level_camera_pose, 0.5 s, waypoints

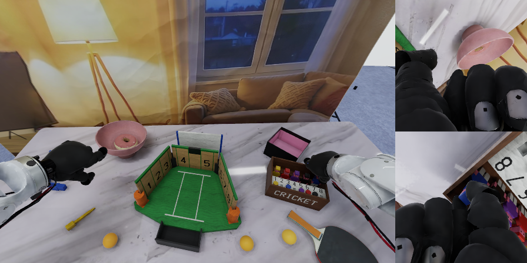R 403 534 334, 27 96 -5, -29 3 -96, 13, tips -50 -118 188, -40 -138 195, -50 -116 104, -25 -109 113, -14 -106 107. L -303 424 300, 14 96 26, 11 -27 95, 33, tips -24 117 209, -10 148 210, -23 116 122, -2 109 119, 11 106 111. Camera 619, -1 69 72, 100 2 0
R601633334527596495471503404013t500500500i500500500m500500500r500500500l500500500 L424606325514596526511473595033t500500500i500500500m500500500r500500500l500500500

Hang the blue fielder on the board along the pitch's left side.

R582605335527596501491503400000 L424606325514596526511473596034
